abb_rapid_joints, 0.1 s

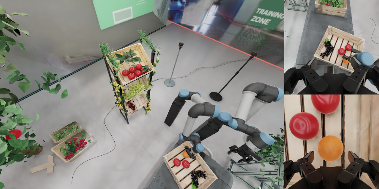R joints -146 -35 100 -159 -97 54, 465 189 102, 12 -6 -99, -35 -94 1, 85. L joints -169 -113 136 -147 -102 3, 390 407 541, 56 -11 -82, 3 -99 15, 85. Camera 988 -97 1559, -45 -41 -79, -67 74 0
T_ROB_R: MoveAbsJ [-146.2,-34.9,100.0,-159.3,-96.7,54.0], vmax, fine, tool0;
T_ROB_R: g_MoveTo 84.5;
T_ROB_L: MoveAbsJ [-169.2,-112.5,136.1,-146.7,-101.9,2.5], vmax, fine, tool0;
T_ROB_L: g_MoveTo 84.8;

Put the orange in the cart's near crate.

T_ROB_R: MoveAbsJ [-145.9,-42.1,101.8,-154.2,-96.7,54.3], vmax, fine, tool0;
T_ROB_R: g_MoveTo 85.0;
T_ROB_L: g_MoveTo 85.0;
